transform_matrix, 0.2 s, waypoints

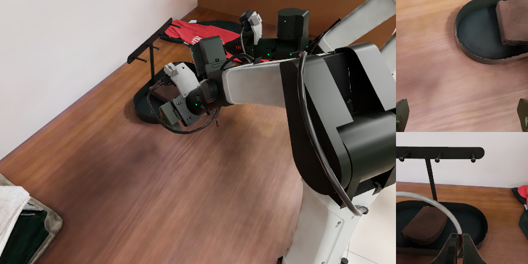R 371 -266 165, 98 6 -20, 7 -100 1, 4. L 381 -5 124, 67 -18 -72, -27 -96 -2, 95. Camera 98 427 600, 32 -60 -73, -88 -47 0
right matrix: 0.194 0.067 0.979 0.371 0.027 -0.998 0.064 -0.266 0.981 0.014 -0.195 0.165; gripper: 0.004
left matrix: 0.692 -0.271 0.669 0.381 -0.205 -0.963 -0.177 -0.005 0.692 -0.015 -0.722 0.124; gripper: 0.095

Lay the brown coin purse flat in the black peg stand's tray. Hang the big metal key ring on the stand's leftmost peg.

right matrix: 0.136 0.049 0.990 0.402 -0.001 -0.999 0.050 -0.199 0.991 -0.008 -0.135 0.166; gripper: 0.000
left matrix: 0.665 -0.256 0.702 0.346 -0.183 -0.967 -0.179 0.067 0.724 -0.009 -0.690 0.143; gripper: 0.096
